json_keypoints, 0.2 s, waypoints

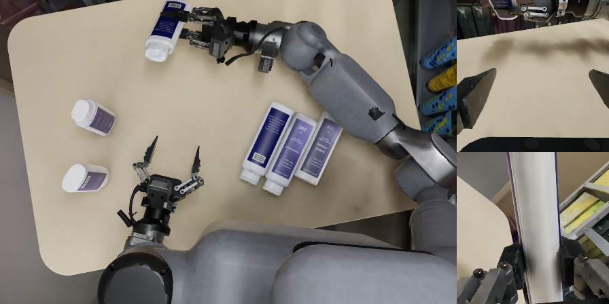R 475 283 127, 8 100 -1, 61 -3 79, 33. L 221 228 119, 96 -12 -27, -12 -99 0, 88. Camera 146 117 1045, 7 0 -100, 11 -99 0
{"right": {"points": [465.6, 163.7, 128.4, 458.8, 284.2, 105.7, 490.7, 282.4, 147.4]}, "left": {"points": [106.6, 242.5, 150.7, 214.7, 174.4, 119.1, 228.1, 281.8, 118.6]}}

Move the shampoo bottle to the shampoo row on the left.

{"right": {"points": [460.8, 185.2, 131.0, 461.0, 305.4, 123.6, 476.3, 304.5, 136.5]}, "left": {"points": [106.6, 242.6, 150.7, 214.7, 174.4, 119.0, 228.1, 281.7, 118.5]}}
